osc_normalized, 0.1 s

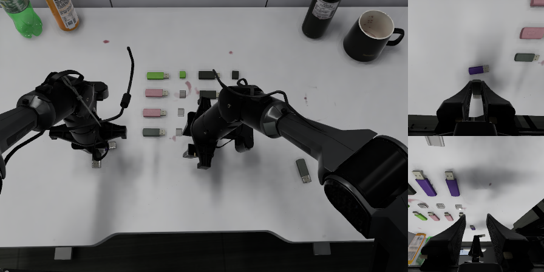R 296 12 59, 0 42 -91, -100 0 0, 42. L 292 209 52, -6 2 -100, 2 -100 -2, 18. Camera 0 -1 852, 37 -2 -93, 0 -100 2

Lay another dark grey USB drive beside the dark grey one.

[0.000, 0.000, 0.000, 0.000, 0.000, 0.000, 0.16, 0.000, -0.029, 0.001, -0.006, -0.001, 0.119, 0.89]
